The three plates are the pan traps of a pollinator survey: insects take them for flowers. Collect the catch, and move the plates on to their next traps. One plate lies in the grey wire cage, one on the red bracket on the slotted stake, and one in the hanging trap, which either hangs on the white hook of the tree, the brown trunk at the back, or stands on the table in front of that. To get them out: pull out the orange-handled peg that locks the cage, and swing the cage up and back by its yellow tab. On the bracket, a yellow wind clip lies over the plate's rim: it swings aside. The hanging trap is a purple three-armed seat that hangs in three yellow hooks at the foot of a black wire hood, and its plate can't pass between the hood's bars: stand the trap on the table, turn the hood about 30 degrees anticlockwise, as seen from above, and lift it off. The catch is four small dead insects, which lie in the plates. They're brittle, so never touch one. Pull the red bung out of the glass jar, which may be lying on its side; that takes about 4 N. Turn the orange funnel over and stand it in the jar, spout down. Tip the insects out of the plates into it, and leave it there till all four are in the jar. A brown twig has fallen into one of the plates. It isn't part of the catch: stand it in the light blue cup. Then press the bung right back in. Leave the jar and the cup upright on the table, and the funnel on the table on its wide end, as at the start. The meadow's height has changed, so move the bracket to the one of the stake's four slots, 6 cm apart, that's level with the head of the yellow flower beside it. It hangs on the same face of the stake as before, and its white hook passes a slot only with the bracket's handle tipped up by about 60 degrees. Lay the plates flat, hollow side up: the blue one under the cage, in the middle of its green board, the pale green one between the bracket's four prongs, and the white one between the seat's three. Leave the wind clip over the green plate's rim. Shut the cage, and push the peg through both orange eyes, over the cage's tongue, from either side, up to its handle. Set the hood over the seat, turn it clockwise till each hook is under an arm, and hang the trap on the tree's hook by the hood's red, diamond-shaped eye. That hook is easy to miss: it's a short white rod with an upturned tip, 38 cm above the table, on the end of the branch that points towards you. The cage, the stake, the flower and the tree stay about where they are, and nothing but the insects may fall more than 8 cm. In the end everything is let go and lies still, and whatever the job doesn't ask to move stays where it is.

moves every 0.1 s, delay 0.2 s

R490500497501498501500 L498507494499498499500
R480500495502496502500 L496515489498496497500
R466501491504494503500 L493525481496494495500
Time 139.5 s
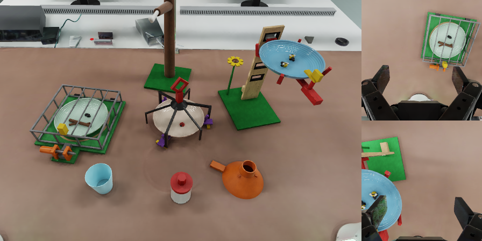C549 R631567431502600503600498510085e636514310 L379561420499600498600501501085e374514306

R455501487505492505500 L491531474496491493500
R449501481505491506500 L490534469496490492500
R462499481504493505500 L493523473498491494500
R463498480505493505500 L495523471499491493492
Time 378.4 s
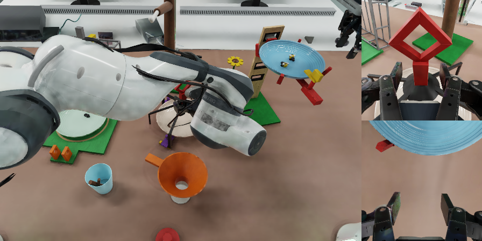C549 R634596408500600501488499599054e635511288 L510640403452536580586501551054e442560313

L497504502
L498503500
L498503500
L498503500
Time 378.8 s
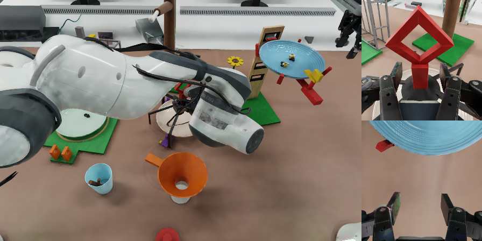C549 R634596408500600501488499599054e635511288 L510641404452536580586501551054e442560314

L498503500
L498502500
L497501500
L498499499
L498497499
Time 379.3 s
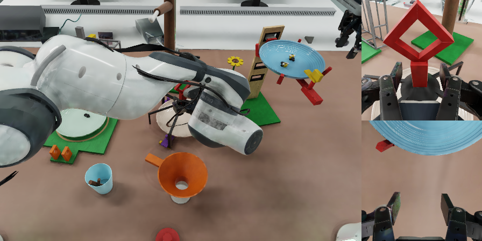C549 R634596408500600501488499599054e635511288 L510642404453537580587501550054e442560314

L498496499
L498496499
L498496499
L498496499500500499460
L498496499500500499460
L498496499500500499460
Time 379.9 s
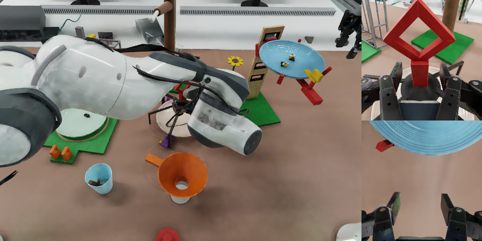C549 R634596408500600501488499599054e635511288 L510643404453537580587501550053e442560314

L498496499499500500464
L498496499499500500481
L498496499499500500481
L498496499499500500481
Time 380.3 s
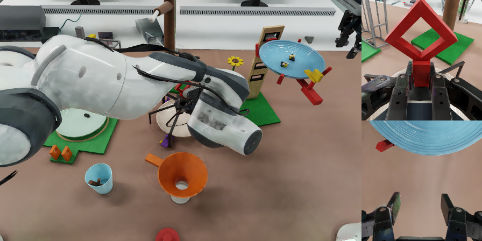C549 R634596408500600501488499599054e635511288 L510643404453537580587500550020e442560314

L498496499
L498496499
L498496499
L499497498
L499497498500501500490
L499498498500502500490
L500497499500504500490
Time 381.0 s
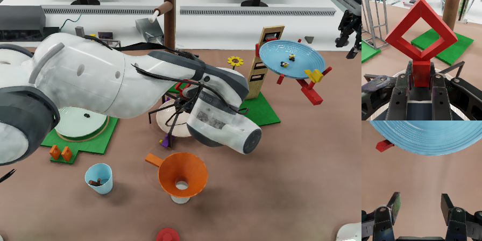C549 R634596408500600501488499599054e635511288 L509642404454537581587500550020e441559314

L500496499500505500490
L500492500500506500490
L500489500501506500490
L500480500501505500490
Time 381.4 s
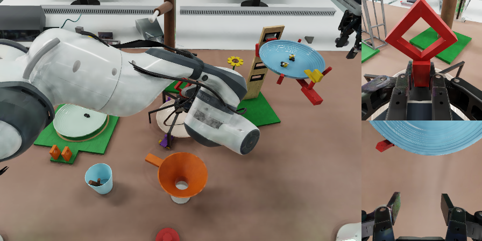C549 R634596408500600501488499599054e635511288 L510642404456538581588500548020e440557314

L500474500501503500490
L495463501501505500490
L491455503501508501490
L480449505501515502490
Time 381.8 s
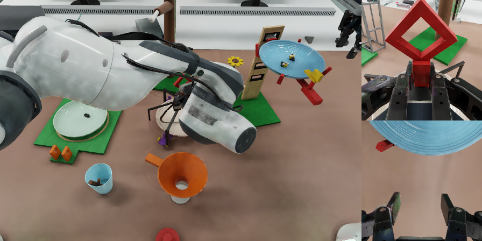C549 R634596408500600501488499599054e635511288 L509638404460539583590500543020e437551314

L470446507501521502490
L461445506501525502490
L454445505500526503490
L451445503501526503490
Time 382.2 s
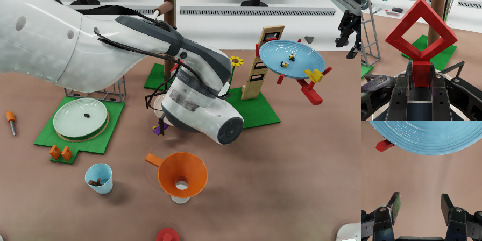C549 R634597408500600501488499599054e635511288 L506626407473538588595498530020e427538312

L452444502501526503490
L456444501502525502490
L459443502502525502490
L470445508502520502490
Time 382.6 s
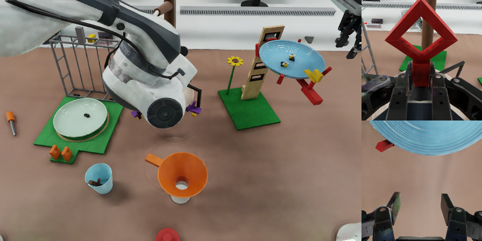C549 R634597408500600501488499599054e635511288 L493613409497539592600498504020e406521305

L480448514503515502490
L495454520504509502490
L507461524504505502490
L513471520504503501490
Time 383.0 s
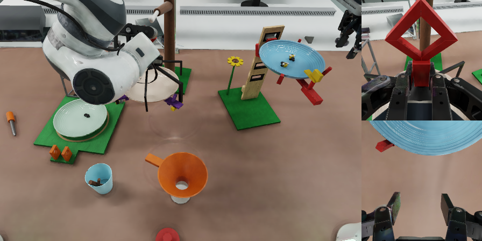C549 R634597408500600501488499599054e635511288 L482601410516541590599498484020e389513297

L516477517504502501490
L516480515504502501490
L515481515504502501490
L515481515504501501490
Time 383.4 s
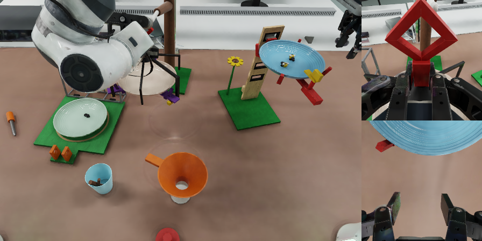C549 R634597408500600501488499599054e635511288 L481597412517541590598499481020e387513296

L514481515504501501490
L514481515504501501490
L514481515504501500490
L514481515504501500490
L514481515504501500490
L514481515504501500490
L514481515504501500490
L514483514504501500490
L511488512503501500490
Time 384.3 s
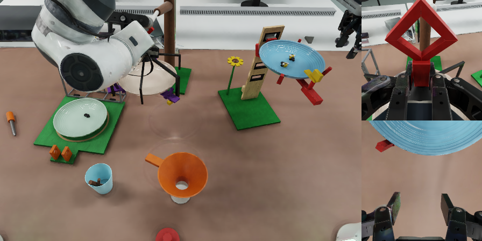C549 R634597408500600501488499599054e635511288 L481596412518540590598499481020e387513296

L508494509
L505498506
L504498505
L504498504
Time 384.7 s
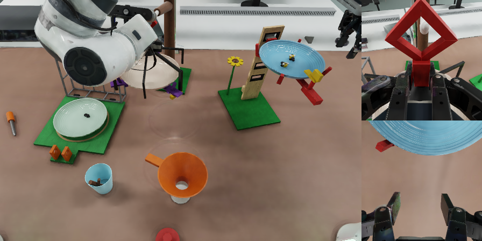C549 R634596408500600501488499599054e635511288 L483593414519538590598499480020e388513297

L504497504
L504497504
L504497504
L504497504
L503497504
L502499503
hold
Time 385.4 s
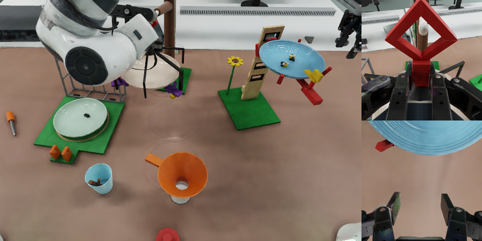C549 R634597408500600501488499599054e635511288 L484593415519538591598499480020e388513297

hold
hold
hold
hold
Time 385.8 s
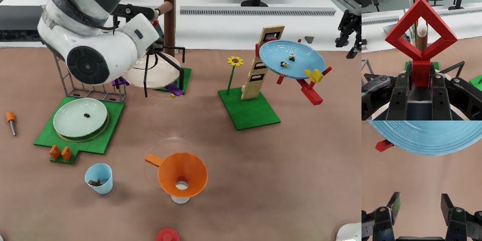C549 R634597408500600501488499599054e635511288 L484593416519538591598500480020e389513298

L502500506501499500490
L503501513
L505502520501498500490
L506504524
L507507526
L507509526
L508510525
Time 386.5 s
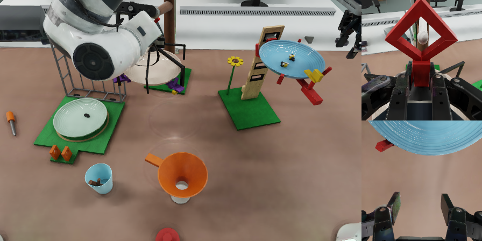C549 R634597408500600501488499599054e635511288 L485593421518537591598500481020e391515300

L508510523
L507507518
L506507514
L505506511
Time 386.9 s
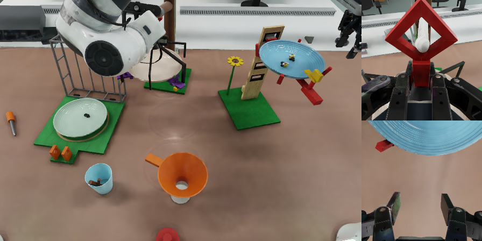C549 R634597408500600501488499599054e635511288 L486596428516537592598502482020e395517305

L505506508
L504505506
L504507503
L503509501
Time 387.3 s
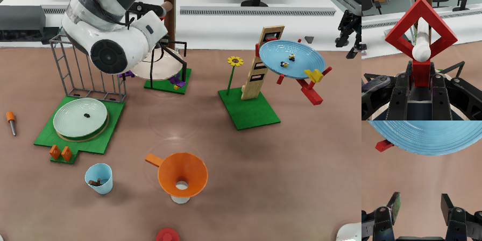C549 R634597408500600501488499599054e635511288 L487598431516537592598502482020e397518308

L503510500
L502508499499499497490
L502505499499499497490
L502502499500499497490
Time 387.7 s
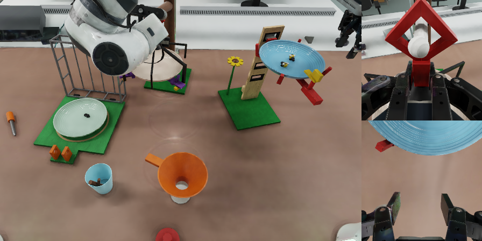C549 R634597408500600501488499599054e635511288 L487600432517537591598503481020e398519309

L502500499500499497490
L501500499500499497490
L501500499500499497490
L501500499500499497490
L501500499500499497490
L501500499500499497490
L501500499500499497490
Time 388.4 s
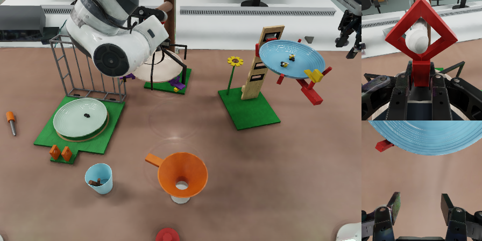C549 R634597408500600501488499599054e635511288 L487601432517537591598503481020e398519310

L501500499500499498534
L501501499500499499534
L501501499500499499534
L500502499500499499524
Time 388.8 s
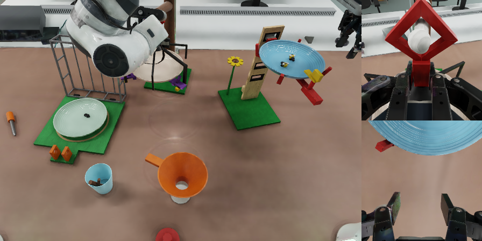C549 R634597408500600501488499599054e635511288 L488600432517537591598501482025e398519310

L499505497499499500511
L499506497
L499506497
L499507497
